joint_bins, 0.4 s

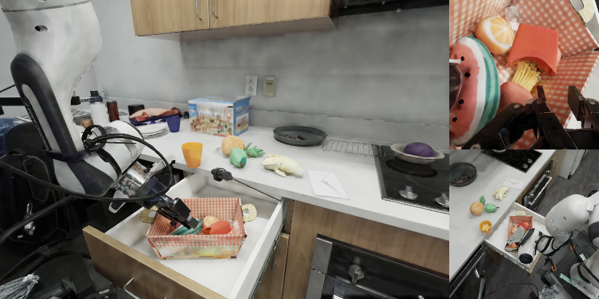R joints 12 13 15 -149 -90 134 -79, 437 86 149, 50 -51 -70, -4 -82 58, 32. Camera 169 -334 556, 64 67 -36, 72 -69 -1

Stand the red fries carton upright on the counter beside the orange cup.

123 145 119 138 106 130 138 89
